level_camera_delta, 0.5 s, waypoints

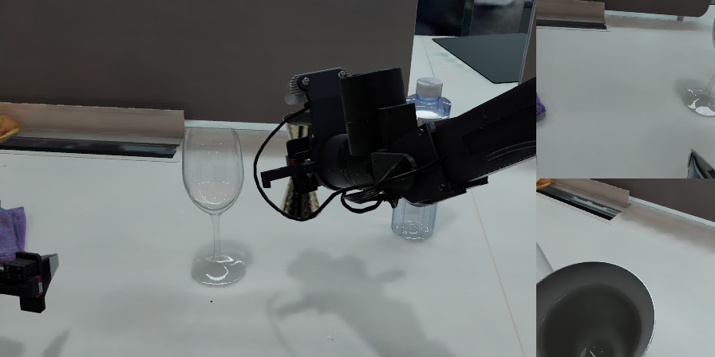R 39 358 721, -42 38 83, 89 0 45, 18. L -279 424 611, 32 25 91, 95 -9 -31, 88. Camera 532, 0 47 88, 100 0 0

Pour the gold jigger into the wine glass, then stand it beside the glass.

R503568501501499502482 L500500500
